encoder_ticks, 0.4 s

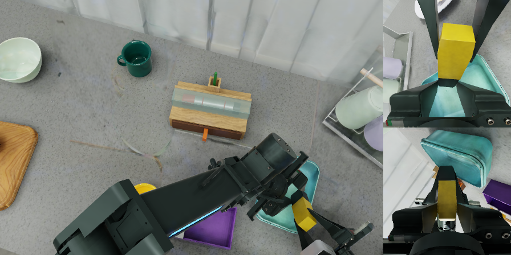R joints -13 118 18 76 -50 -58, 341 -196 135, 72 63 -30, -66 49 -57, 32. L joints -41 144 100 -8 25 -97, 397 -186 80, 12 -68 -73, -73 44 -53, 33. Camera 210 0 780, 38 9 -92, 24 -97 0
1901,3388,2256,2911,1474,1384,32,1583,3686,3189,1956,2328,940,33

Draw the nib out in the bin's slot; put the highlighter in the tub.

1899,3388,2256,2914,1472,1384,0,1582,3680,3176,1973,2325,981,0
